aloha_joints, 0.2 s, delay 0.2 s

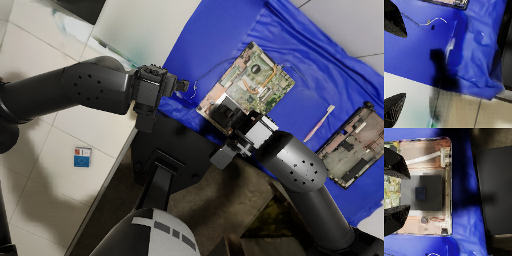R joints -73 -24 92 -86 23 -18 78, 415 -30 93, -1 -1 -100, 12 99 -1, 45. L joints -39 54 -53 -104 -47 -33 -78, 414 232 87, 17 4 -98, -22 98 0, 92. Camera 433 153 709, -21 -14 -97, 54 -84 0
[-0.678, 0.947, -0.923, -1.824, -0.821, -0.574, -1.370, 1.00, -1.273, -0.420, 1.612, -1.502, 0.408, -0.317, 1.363, 0.48]

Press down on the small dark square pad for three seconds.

[-0.678, 0.947, -0.923, -1.824, -0.821, -0.574, -1.370, 1.00, -1.319, -0.450, 1.572, -1.575, 0.345, -0.299, 1.431, 0.54]
